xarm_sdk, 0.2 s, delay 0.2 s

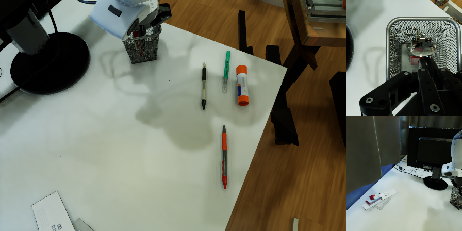R 363 -508 102, -42 -12 -90, -30 95 1, 9. Camera 811 -398 544, -46 -4 -89, -8 100 0
arm.set_servo_cartesian([362.7, -507.6, 102.4, 179.4, -25.7, -162.3])
arm.set_gripper_position(91)

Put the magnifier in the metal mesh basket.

arm.set_servo_cartesian([366.0, -511.7, 99.7, 180.2, -25.8, -162.6])
arm.set_gripper_position(1)
